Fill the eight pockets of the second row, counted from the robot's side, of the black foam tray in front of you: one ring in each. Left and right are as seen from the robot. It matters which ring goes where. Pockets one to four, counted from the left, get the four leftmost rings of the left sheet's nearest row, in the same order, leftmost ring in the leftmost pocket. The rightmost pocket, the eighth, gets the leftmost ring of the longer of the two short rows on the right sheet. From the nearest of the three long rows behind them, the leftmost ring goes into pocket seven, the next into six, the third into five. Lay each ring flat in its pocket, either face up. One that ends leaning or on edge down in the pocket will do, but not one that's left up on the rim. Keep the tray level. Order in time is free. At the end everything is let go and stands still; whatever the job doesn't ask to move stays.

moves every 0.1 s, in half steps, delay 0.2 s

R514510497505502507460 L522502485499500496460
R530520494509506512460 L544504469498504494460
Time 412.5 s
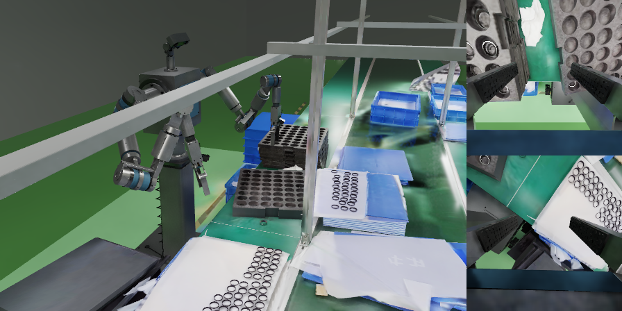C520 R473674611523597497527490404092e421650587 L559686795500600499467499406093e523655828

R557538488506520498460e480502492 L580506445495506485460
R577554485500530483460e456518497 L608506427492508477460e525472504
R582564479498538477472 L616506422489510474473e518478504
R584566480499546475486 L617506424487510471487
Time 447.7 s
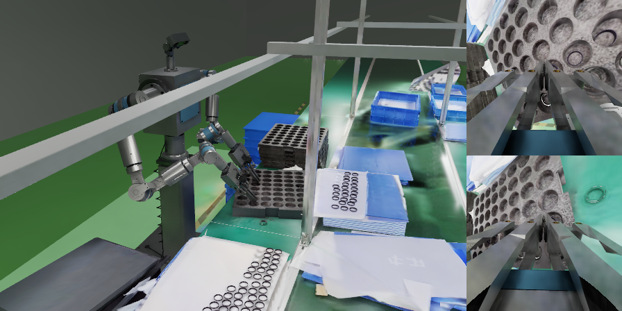C520 R525713677559577525476546414002e409680628 L532713731553583516446548431001e480672785

R500506500500498500514 L497508499500500500514
R500500500500498500510 L500502500500500500512
R500488500500500500508 L501474502500498500509
R500476500 L501450502499498503500
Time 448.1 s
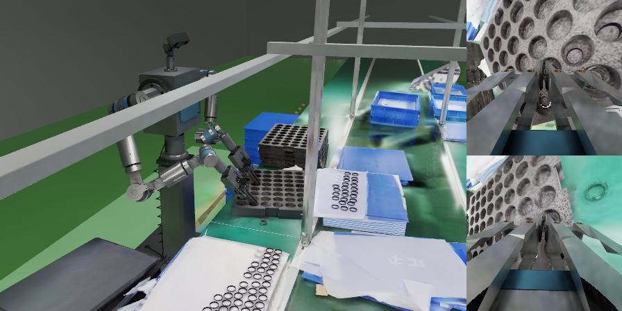C520 R525716677558577524476545414008e408680628 L532716731553583516446548431007e478673786

R504452492497500503500 L513422536490490512540
R505432483492498507500 L525402570482482521540
R510424464487496511540 L535414598476476528540
R515426448482496515540 L540432615472472534540
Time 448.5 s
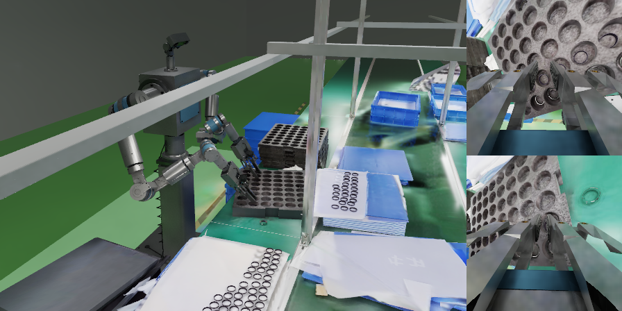C520 R524710675556580523475542413011e414678627 L534704737547587515447541426033e481671784

R517436443484496514540 L541442624472472534539e583478529
R516448443486496514540 L542442621473472531525e595468534
R512464451489498510540 L539448607482480526510
R510470458493498505526 L533456590486484520500
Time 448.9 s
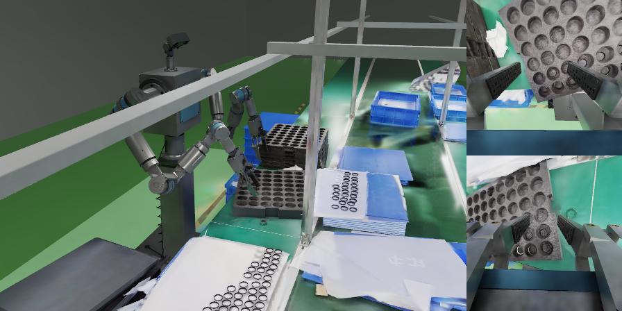C520 R527696665547587515474530408061e434670625 L542689761522597503456513411087e494666786

R507480472497498503511 L522468560491490510500
R504488482 L509480535494492502500e504480477
R502496493 L504492518
L501498504
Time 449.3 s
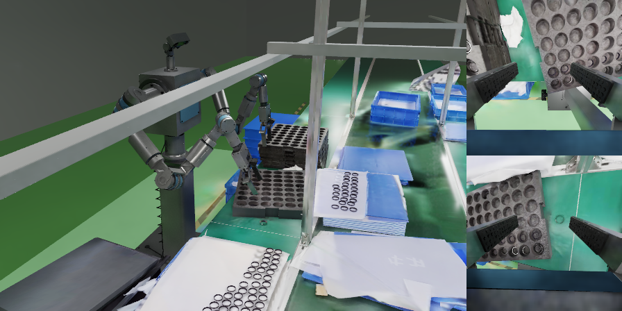C520 R529691657543589512474525407092e442664622 L547681778511599496464500407092e502659784

hold
hold
hold
hold
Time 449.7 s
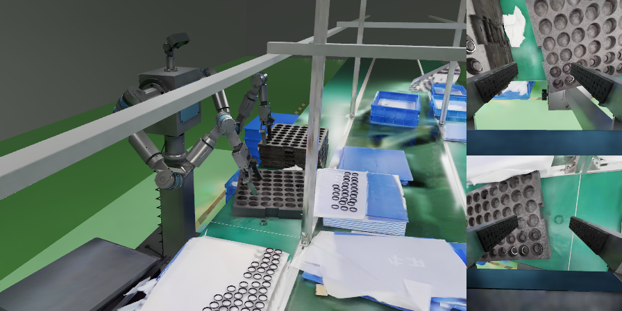C520 R529690657543590512474525407092e442664621 L548681780511599496464500407092e502659783

hold
hold
hold
hold
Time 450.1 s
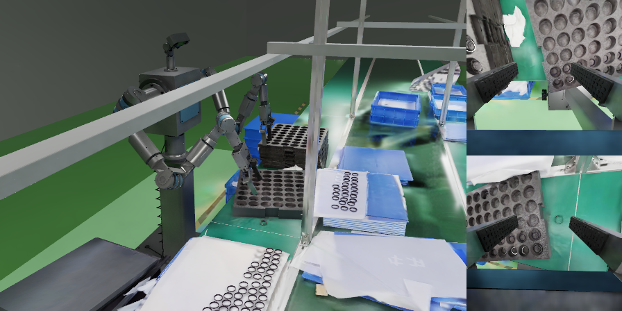C520 R529690657543590512474525407092e442664621 L548681780511599496464500407092e502659783

hold
hold
hold
hold
